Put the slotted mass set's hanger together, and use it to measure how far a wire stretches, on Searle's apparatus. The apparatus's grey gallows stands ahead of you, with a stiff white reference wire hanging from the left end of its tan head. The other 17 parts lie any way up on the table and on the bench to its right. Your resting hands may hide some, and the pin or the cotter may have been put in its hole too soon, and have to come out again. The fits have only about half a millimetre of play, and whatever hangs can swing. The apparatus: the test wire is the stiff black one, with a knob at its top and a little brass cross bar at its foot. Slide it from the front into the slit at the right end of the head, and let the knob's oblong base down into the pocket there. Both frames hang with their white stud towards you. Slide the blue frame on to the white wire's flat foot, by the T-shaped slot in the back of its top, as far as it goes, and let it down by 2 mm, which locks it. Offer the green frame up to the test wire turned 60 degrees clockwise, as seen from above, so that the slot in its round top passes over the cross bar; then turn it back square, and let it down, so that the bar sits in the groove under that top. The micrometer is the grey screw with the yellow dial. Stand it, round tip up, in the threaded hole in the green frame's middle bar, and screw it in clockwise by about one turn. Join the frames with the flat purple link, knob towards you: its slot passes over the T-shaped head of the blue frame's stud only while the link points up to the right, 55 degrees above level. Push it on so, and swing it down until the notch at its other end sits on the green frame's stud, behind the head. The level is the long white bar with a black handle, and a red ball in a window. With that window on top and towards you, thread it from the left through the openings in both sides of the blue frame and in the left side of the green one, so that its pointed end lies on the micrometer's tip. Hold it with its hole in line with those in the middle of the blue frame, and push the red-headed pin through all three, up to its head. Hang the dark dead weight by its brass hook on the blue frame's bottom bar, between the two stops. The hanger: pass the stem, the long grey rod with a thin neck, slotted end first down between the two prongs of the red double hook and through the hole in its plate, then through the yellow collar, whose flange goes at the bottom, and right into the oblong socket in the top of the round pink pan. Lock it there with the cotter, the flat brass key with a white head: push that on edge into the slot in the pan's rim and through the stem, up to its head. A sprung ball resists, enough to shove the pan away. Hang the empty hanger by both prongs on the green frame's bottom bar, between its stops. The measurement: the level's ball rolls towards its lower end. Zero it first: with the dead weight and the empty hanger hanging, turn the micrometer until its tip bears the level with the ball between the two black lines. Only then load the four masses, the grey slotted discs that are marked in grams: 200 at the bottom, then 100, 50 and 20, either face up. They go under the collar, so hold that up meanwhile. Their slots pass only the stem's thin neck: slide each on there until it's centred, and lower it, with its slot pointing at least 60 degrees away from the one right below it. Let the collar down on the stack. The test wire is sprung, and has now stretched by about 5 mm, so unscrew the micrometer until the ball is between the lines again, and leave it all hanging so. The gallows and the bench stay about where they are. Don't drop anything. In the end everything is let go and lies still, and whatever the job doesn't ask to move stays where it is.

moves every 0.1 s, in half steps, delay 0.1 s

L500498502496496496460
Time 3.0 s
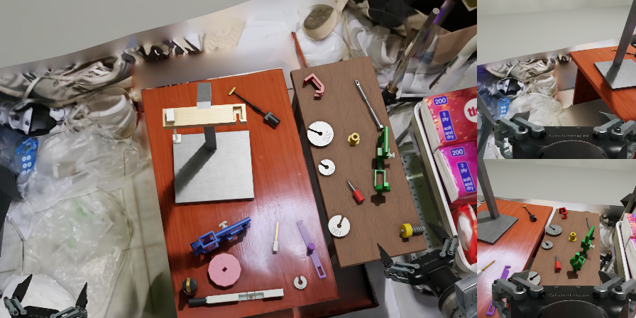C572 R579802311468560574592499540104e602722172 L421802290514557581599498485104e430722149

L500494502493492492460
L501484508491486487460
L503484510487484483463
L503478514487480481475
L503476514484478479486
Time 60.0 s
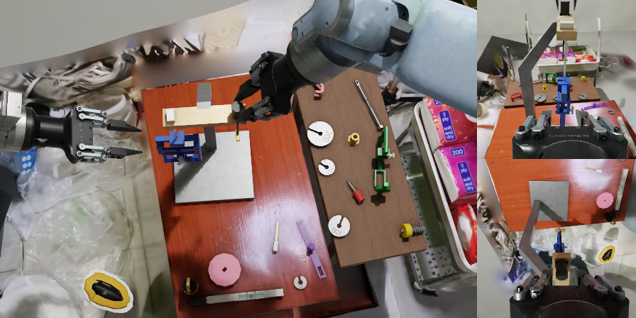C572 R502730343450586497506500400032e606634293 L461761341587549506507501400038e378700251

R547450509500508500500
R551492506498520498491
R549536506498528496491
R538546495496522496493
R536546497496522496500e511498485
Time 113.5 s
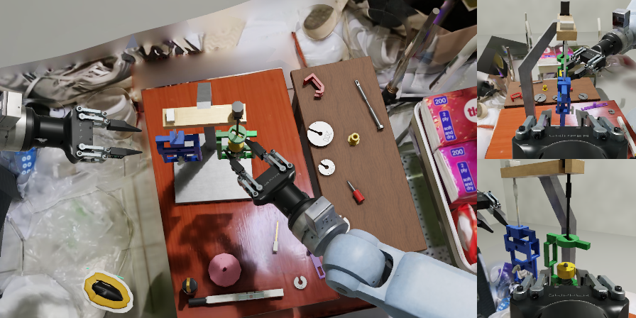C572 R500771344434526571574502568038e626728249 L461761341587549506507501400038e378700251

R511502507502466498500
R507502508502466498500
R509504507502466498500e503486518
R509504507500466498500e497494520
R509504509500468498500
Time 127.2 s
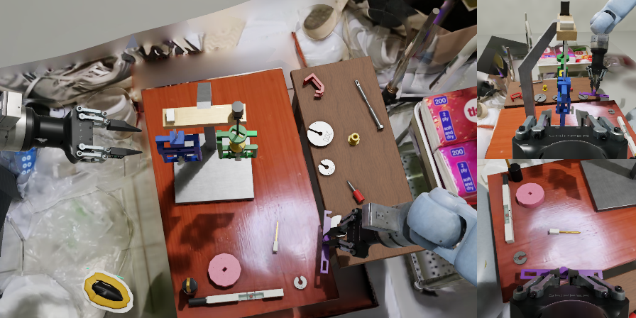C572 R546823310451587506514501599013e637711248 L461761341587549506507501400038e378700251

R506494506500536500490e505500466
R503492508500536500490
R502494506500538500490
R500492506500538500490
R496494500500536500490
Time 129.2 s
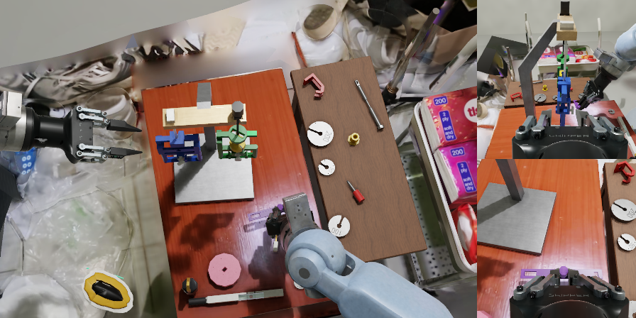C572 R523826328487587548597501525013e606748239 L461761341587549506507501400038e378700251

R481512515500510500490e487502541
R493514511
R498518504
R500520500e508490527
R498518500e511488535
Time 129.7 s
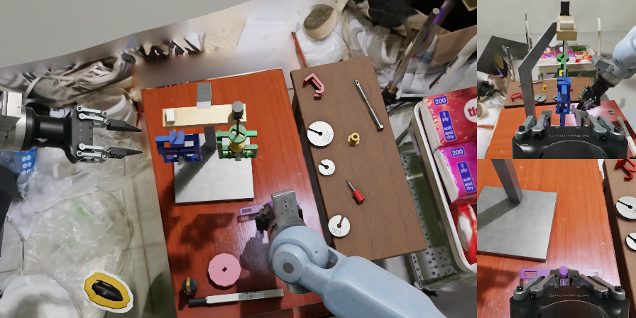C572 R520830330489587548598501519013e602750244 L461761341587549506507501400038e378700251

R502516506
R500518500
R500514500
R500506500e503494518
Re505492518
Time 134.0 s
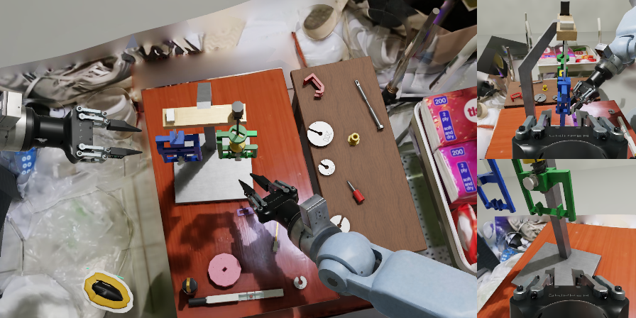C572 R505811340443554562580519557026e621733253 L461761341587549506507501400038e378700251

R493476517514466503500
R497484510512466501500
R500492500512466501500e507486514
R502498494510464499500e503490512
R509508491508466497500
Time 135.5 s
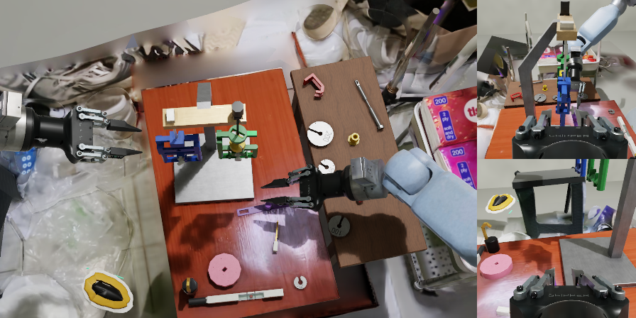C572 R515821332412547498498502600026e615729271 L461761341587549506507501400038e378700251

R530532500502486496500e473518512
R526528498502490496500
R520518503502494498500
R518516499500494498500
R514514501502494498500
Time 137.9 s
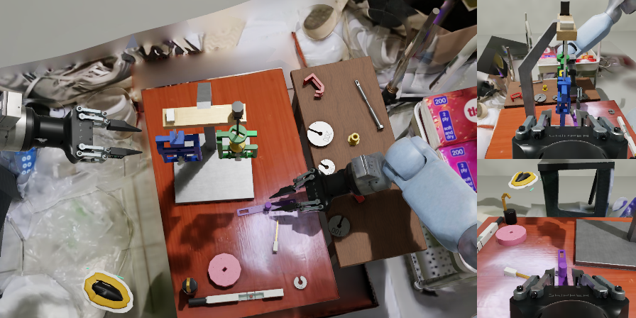C572 R520832330415550484482500598026e604735277 L461761341587549506507501400038e378700251

R486510495
R488508497
R488508497
R490508497e487514493
R494506498e489512493
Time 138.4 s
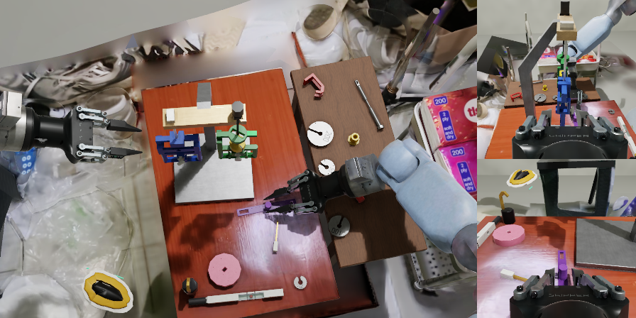C572 R517834329415550484481500598026e602736277 L461761341587549506507501400038e378700251

hold
hold
hold
R500498502500498500474
R500498502500498500474
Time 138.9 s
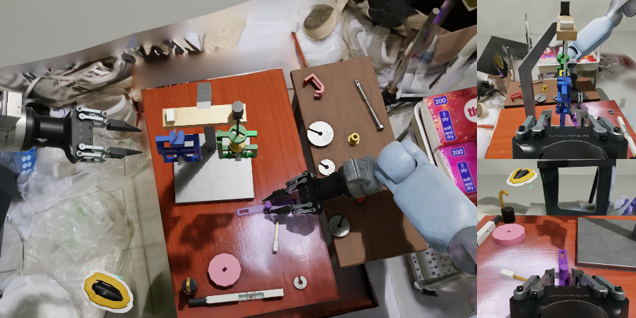C572 R516834329415550484481500598021e601738276 L461761341587549506507501400038e378700251

R500498502502500500484
R500498500500500500488
R500500498500500500488
R500500500500500500488
hold
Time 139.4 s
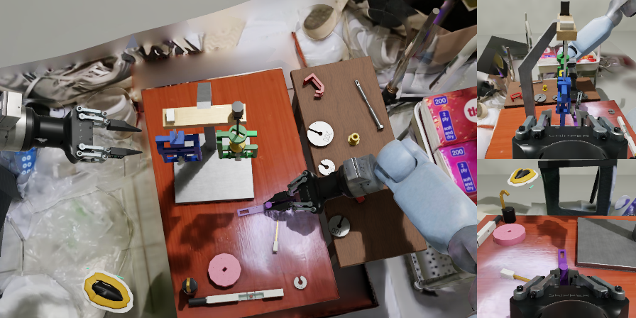C572 R516834329415550483481500598013e602737276 L461761341587549506507501400038e378700251

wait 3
R500480500 L498516500500500500485
R500462500 L494532500500502500485
R496442500506498500490 L490558497498502500489
R488432497512494497490 L486572497498502500500
R486452495510494499490 L490552497
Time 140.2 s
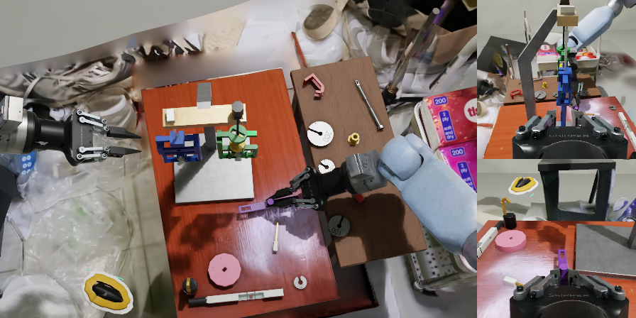C572 R517827330416552484481499598013e608734274 L460768341587549506506501400024e380702252

R476458496518490497490 L504542498
R473460494529488490490 L516544499500502502500
R467446494533484490490e535476483 L524540498
R461444489533482492490e527480486 L526524500
R461444493533484492490 L516510501
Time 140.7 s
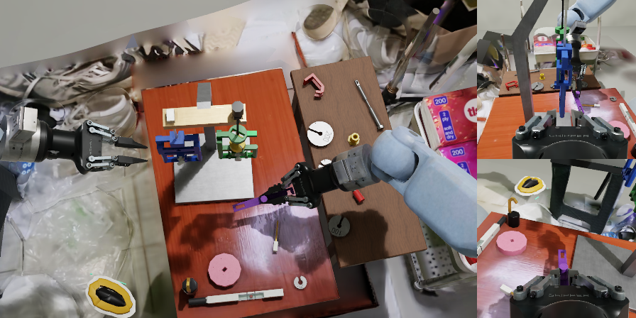C572 R513817329423562489470480593013e617727272 L462778341587550504505501400024e382707255

R467448490533484490490 L508506497
R463446491533484490490 L502504500
R463446489533484490490
R465448489533484490490
R465448489533484490490
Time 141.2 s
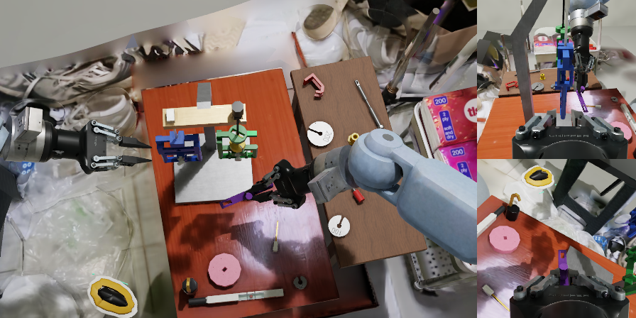C572 R506805329431573500455458579013e621722271 L463779341587549504505501400024e383707255

R465448489533484492490
R465446489533484492490
R467450488533484490490
R465448489533484490490
R467450488531484488490
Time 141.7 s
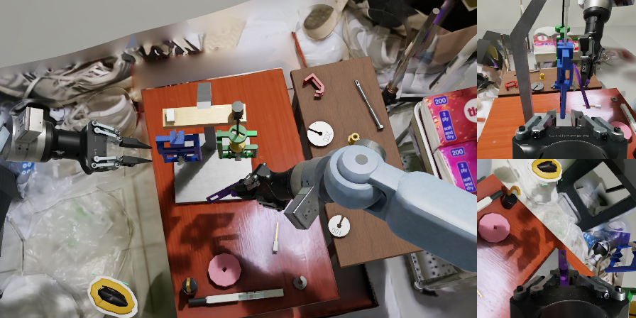C572 R499793328439578515441442556013e623719272 L463779341587550504505501400024e383707256

R467450488533484488490e489506509
R465448489533484490490e487510509 Le498490506
R465450485531484492490 Le498488506
R465450489531484490490
R465450487531484488490 L498496502
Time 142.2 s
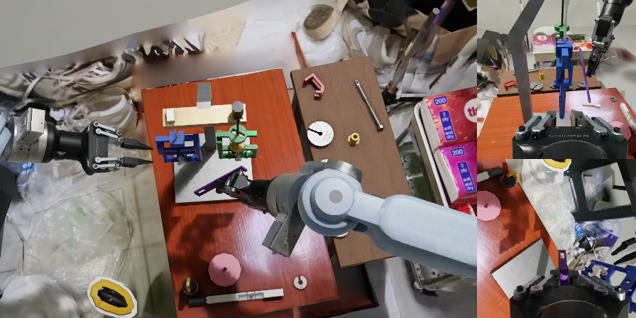C572 R492782327445578531428437529013e620719276 L464780340587550504504500400024e383706256

R465448489533484490490 L498496502
R469454488531484490490 L498496502
R479472490518490495490 L498496500
R482476495514492497490
R486476503518492493490
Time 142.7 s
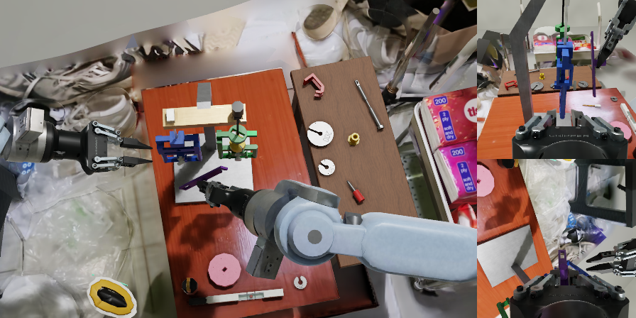C572 R486772326448573544420440505013e615720282 L464779340587550504505500400024e383706256

R482476499516492495490
R488486505508496497490
R495496510
R497498514
R499498516
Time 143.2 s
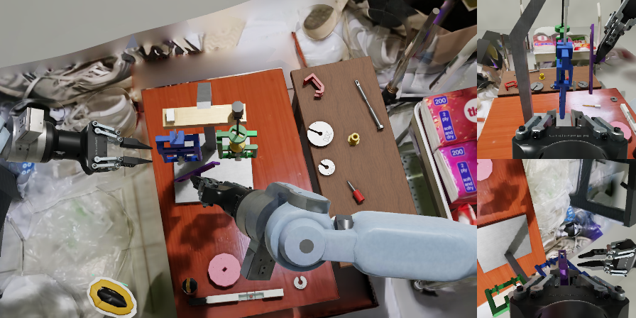C572 R483768328449571548418443498013e613719284 L464779340587550504505500400024e383706256

R499498516
R497498518502498500490
R497498512
R498496506e500508494
Re500508494
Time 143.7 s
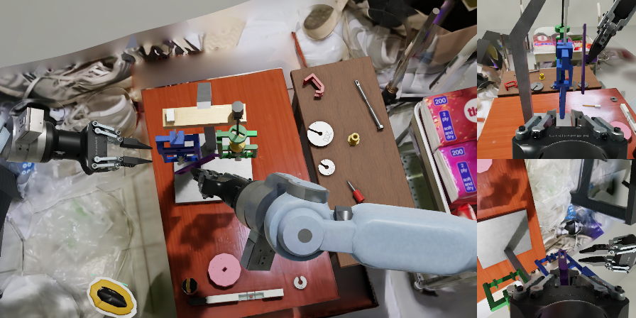C572 R483768331449571548418443496013e612719285 L464779340587550504505500400024e383706256

hold
hold
hold
L510506501
L520512503
L526516498
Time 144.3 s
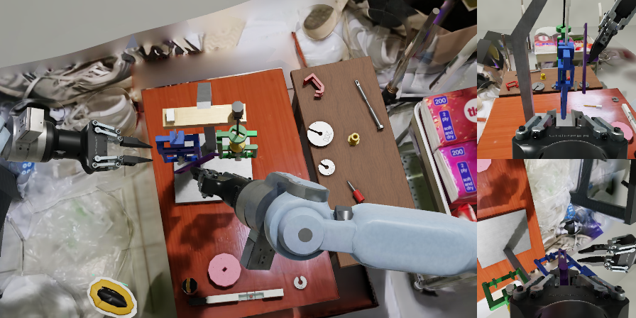C572 R483768331449571548418443496013e612720285 L464779341587550505505501400024e383706256

L526516496
L520514497
L512510497
L510510495
L514510497
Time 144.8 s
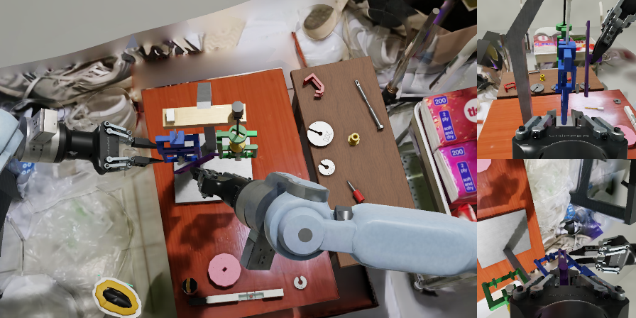C572 R483768331448571548418443496013e612720285 L468782341587549505505501400024e384707258

L518512497
L518512497
L510510497
L506506496
L502506498
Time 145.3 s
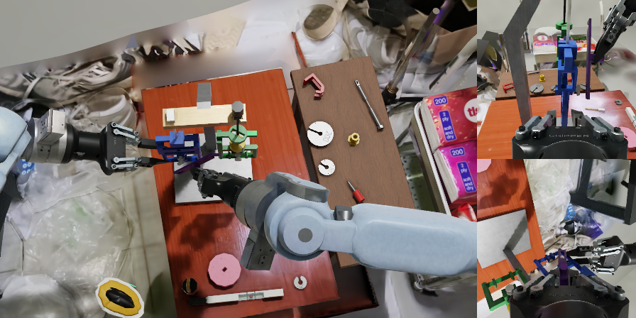C572 R483768331448571548418443496013e612720285 L471783341587549505505501400024e385708258

L502506496
L500506496
L502504496
L502504498
L502504498
L500504498
L500504498
L500504498
L502504498
L502502498
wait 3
L500502498500502500487
L500502498500502498487
L500500500502500498490
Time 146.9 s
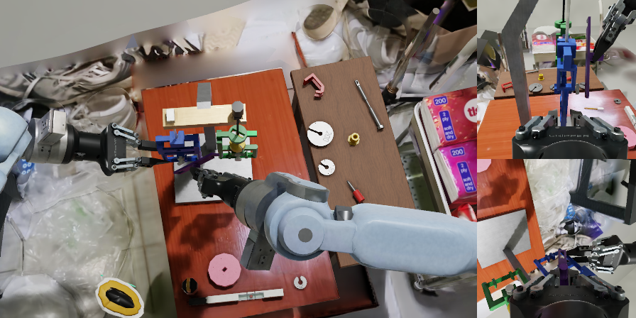C572 R483768331448571548418443496013e612720285 L471784341587550504504501400017e385708259

hold
hold
L500498504
L500498504
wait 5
R498502506
R499502512
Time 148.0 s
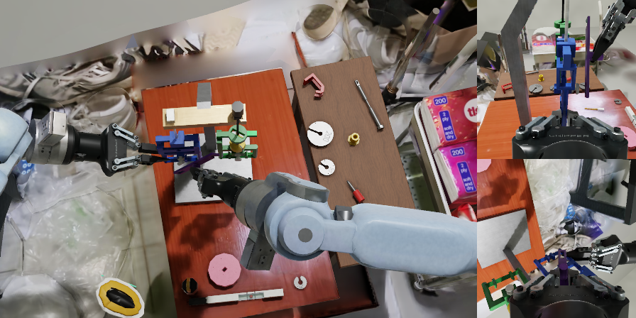C572 R483768331448571548418443496013e612720285 L471784341587549504504501400011e386709259

R499502518498502500490
R501500514
R501498508
R500500504
R502500504
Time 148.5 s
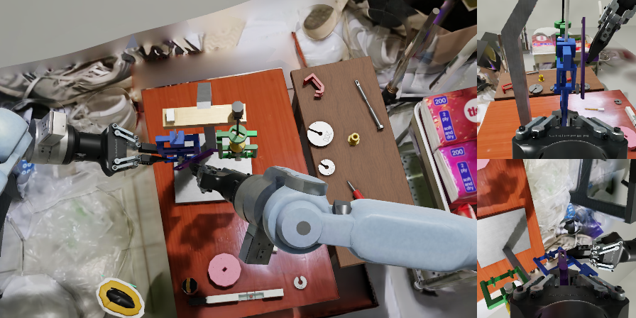C572 R483768333449571548418443497013e612720285 L472784341587549504504501400011e386709259

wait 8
R500500502
R498500504
hold
hold
hold
hold
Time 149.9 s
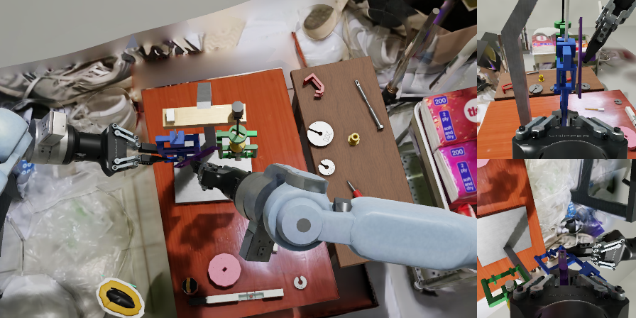C572 R483768334449571548418443497013e612720285 L472784341587549504504501400011e386709259

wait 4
R502500502
R500500504
R502500506
R501500508
R501500510
R501500512
R501500512
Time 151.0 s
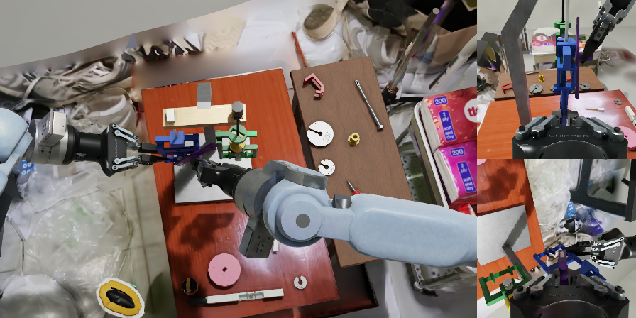C572 R483768336449571547418443497013e611720286 L472784341587549504504501400011e386709259

R501500508
hold
hold
hold
R502502500500502504490
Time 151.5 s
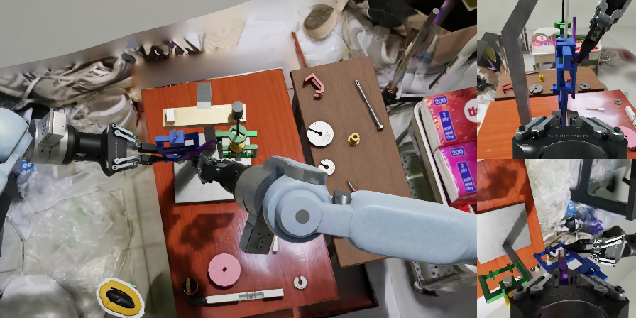C572 R483768337449571548418443497013e612719286 L471784341587549504504501400011e386709259

R502504498501504510490
R506506498499508516490
R508508495499508520490
R510508497499506520490
R510508497497506520490
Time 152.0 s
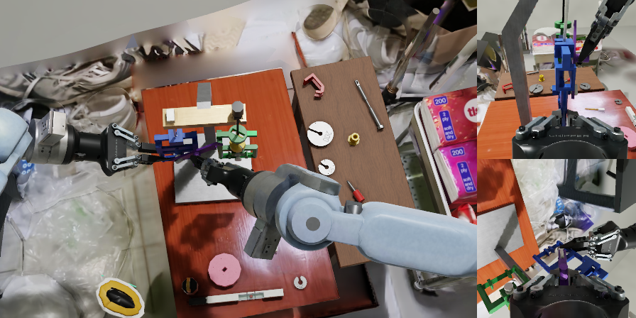C572 R483769337442564550426433501013e616720280 L471784341587549504504501400011e386709259

R508510497497504520490
R510512499499502520490
R512514501499502520490
R512514501499502520490
R512514501499502520490
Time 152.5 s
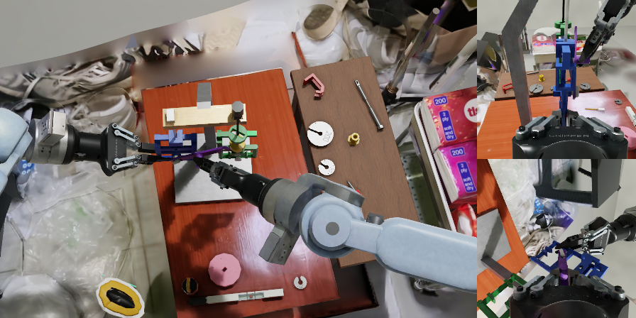C572 R484770336431552551441419502013e622721271 L471784341587549504504501400011e386709259

R510514501499502520490
R510514501499500520490
R510514501499500520490
R510514503499500520490
R508514501499500520490e502516472
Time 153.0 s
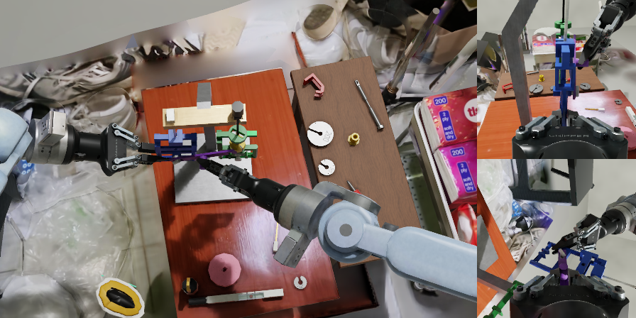C572 R485772336422537550458409501013e626721264 L471784341587549504504501400011e386709259

R510514503499500520490e500516474
R508514501499498520490
R506514504499498518490
R504514504499498516490
R504510502499498508490
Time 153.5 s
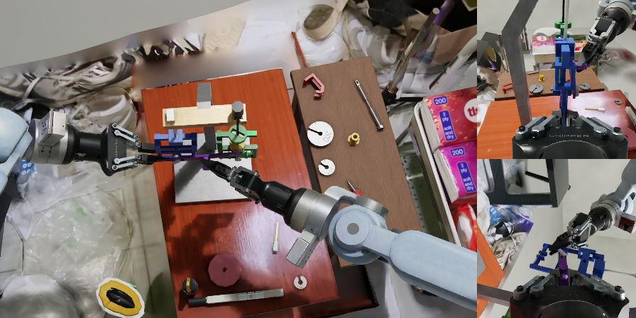C572 R486773337415521549476403501013e625724260 L471784341587549504504501400011e386709259

R504508502
hold
hold
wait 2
R502502500500500504490
R504504500500500506490
